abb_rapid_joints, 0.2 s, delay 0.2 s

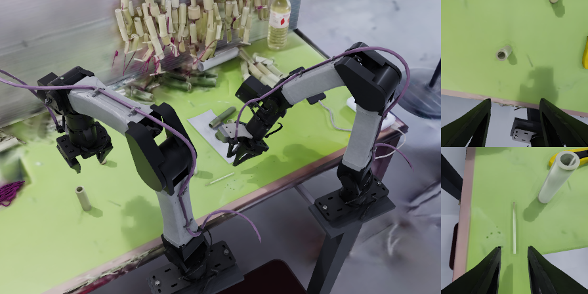R joints 28 92 46 -24 -35 -57, 231 3 69, -3 64 -77, 100 3 -1, 28. L joints 25 94 88 -79 -3 13, 275 368 196, 5 9 -99, 20 -98 -8, 52. Camera -454 382 1014, 59 -29 -75, -44 -90 0
T_ROB_R: MoveAbsJ [28.3,92.3,46.0,-24.2,-35.1,-57.2], vmax, fine, tool0;
T_ROB_R: g_MoveTo 27.6;
T_ROB_L: MoveAbsJ [24.6,93.8,87.7,-79.1,-3.4,13.3], vmax, fine, tool0;
T_ROB_L: g_MoveTo 52.1;

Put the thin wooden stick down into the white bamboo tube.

T_ROB_R: MoveAbsJ [28.0,93.3,45.1,-23.8,-33.6,-58.9], vmax, fine, tool0;
T_ROB_R: g_MoveTo 26.5;
T_ROB_L: MoveAbsJ [27.0,90.2,85.9,-75.6,1.5,7.1], vmax, fine, tool0;
T_ROB_L: g_MoveTo 53.3;
